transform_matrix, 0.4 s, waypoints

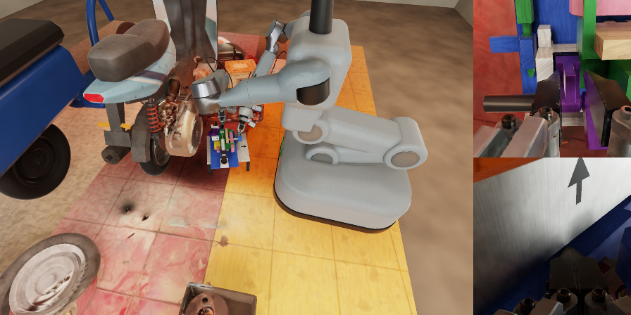R 303 -70 114, 9 75 -66, -24 66 71, 0. L 394 -93 201, -1 1 -100, -34 94 1, 18. Camera 63 880 1126, 16 -63 -76, -97 -25 0
right matrix: -0.967 -0.241 0.085 0.303 -0.098 0.658 0.747 -0.070 -0.236 0.714 -0.660 0.114; gripper: 0.000
left matrix: -0.942 -0.336 -0.006 0.394 -0.336 0.942 0.006 -0.093 0.004 0.008 -1.000 0.201; gripper: 0.018

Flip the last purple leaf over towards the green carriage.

right matrix: -0.966 -0.254 0.053 0.289 -0.139 0.677 0.723 -0.108 -0.220 0.691 -0.689 0.139
left matrix: -0.942 -0.335 -0.008 0.394 -0.336 0.942 0.007 -0.093 0.005 0.009 -1.000 0.201; gripper: 0.004
